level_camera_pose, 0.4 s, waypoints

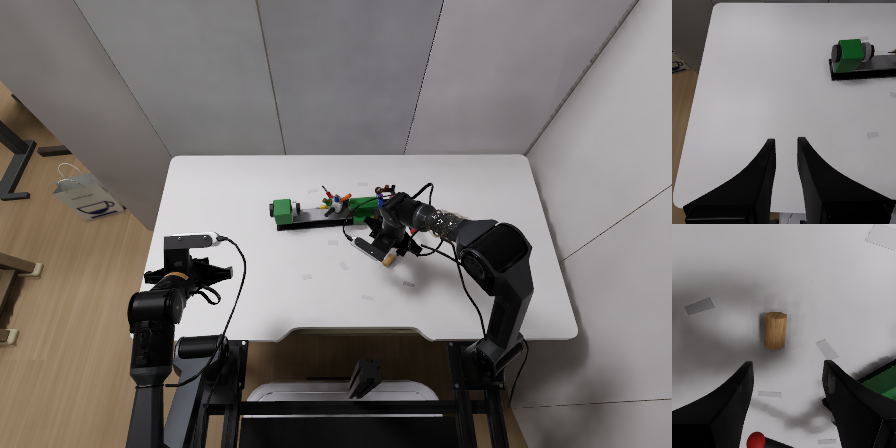R 149 943 416, 5 100 3, -81 2 58, 55. L -286 753 294, -4 77 64, 100 1 6, 17. Camera 1012, 0 89 46, 100 0 0
R537736354505600503419502558055 L429688324496577564600501506017

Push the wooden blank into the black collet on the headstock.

R539736352503600497423505564057 L429688324496577564600501506018
